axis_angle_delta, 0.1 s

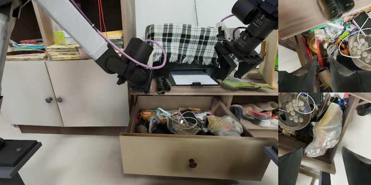R 270 -293 126, 52 19 -83, 33 -94 0, 69. L 314 9 51, 82 -31 -47, -38 -92 -5, 23. Camera -244 -9 289, 91 8 -41, 7 -100 -4

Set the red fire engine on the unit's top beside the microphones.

right position: 0.0 0.0 0.0; gripper: 7.0
left position: 7.2 1.8 1.9; rotation: -0.17 -0.34 0.92 19.8; gripper: 0.0
